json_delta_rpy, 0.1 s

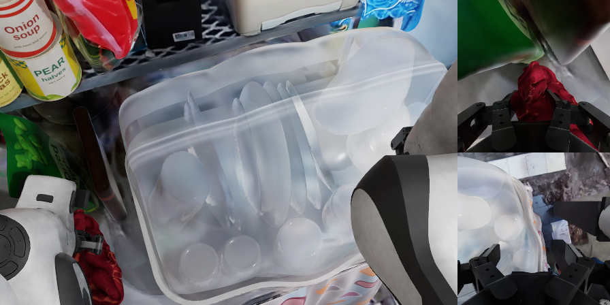R 326 -232 304, -2 -1 -100, -100 -1 2, 85. L 400 237 79, 30 1 -95, -23 -97 -9, 36. Camera 131 7 983, 40 -4 -92, -10 -99 0

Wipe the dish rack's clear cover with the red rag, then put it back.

{"left": {"position": {"x": -4.1, "y": -4.6, "z": 14.5}, "grip": 0.00}}
